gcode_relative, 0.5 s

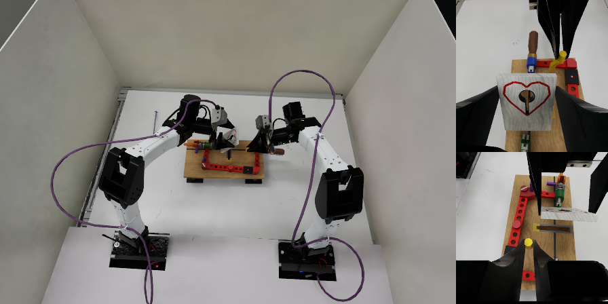R 333 -81 195, -10 95 -31, 99 10 0, 11. L 384 -17 191, 2 -97 -24, -100 -1 -3, 76. Camera -108 -23 984, 47 2 -88, 5 -100 0

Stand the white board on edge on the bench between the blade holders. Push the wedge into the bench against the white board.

T1 G91 G1 X-1.8 Y0.9 Z1.0 A0.7 B0.4 C0.1 S0.0
T2 G91 G1 X-0.5 Y13.9 Z-0.9 A0.2 B-0.1 C-0.1 S58.2
